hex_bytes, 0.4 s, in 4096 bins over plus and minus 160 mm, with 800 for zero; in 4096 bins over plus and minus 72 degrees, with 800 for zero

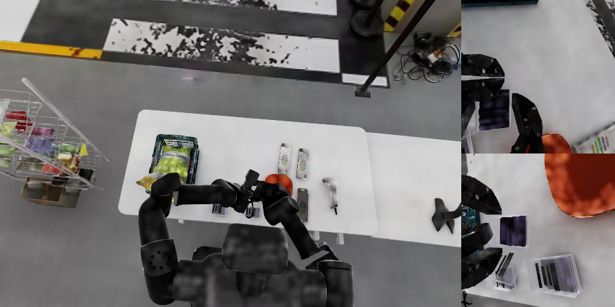R 87 1379 359, -56 79 25, -40 0 -91, 56. L 48 1378 375, -4 88 48, 88 26 -39, 2. Camera 1457, 1 93 37, 100 -1 0

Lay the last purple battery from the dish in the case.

A367F95E98028018026C0800800800800800800FFF
